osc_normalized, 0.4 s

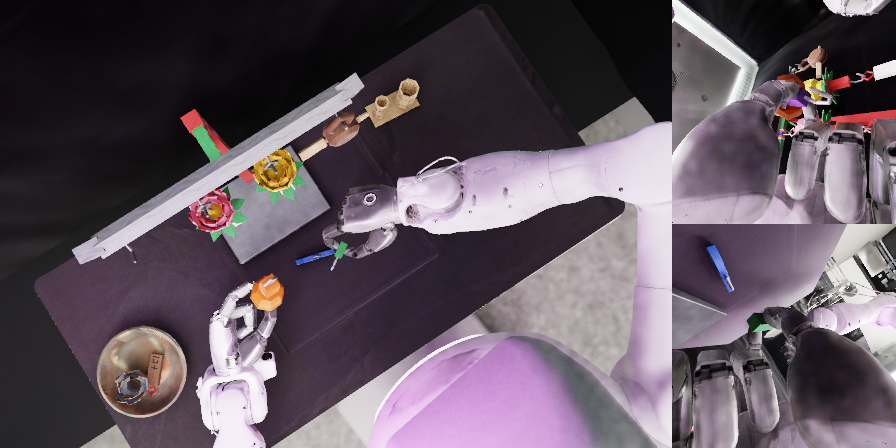R 390 -1 127, -21 60 -77, -92 -38 -5, 10, tips -45 -84 191, -44 -103 193, -27 -77 97, -7 -80 91, 11 -88 81. L 397 150 239, 10 -98 19, 99 7 -14, 12, tips -45 84 190, -45 105 190, -27 77 97, -6 80 92, 12 87 83. Camera 379 24 1045, 6 -5 -100, -58 -81 0

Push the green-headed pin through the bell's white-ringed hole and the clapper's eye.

[-0.043, 0.071, 0.284, 0.105, 0.184, -0.387, 1.00, 0.000, 0.000, 0.000, 0.000, 0.000, 0.000, 0.000, 0.000, 0.000, 0.000, 0.000, 0.000, 0.000, 0.000, 0.000, 0.000, 0.000, 0.000, 0.000, 0.000, 0.000, 1.00, 0.000, 0.000, 0.000, 0.000, 0.000, 0.000, 0.000, 0.000, 0.000, 0.000, 0.000, 0.000, 0.000, 0.000, 0.000]
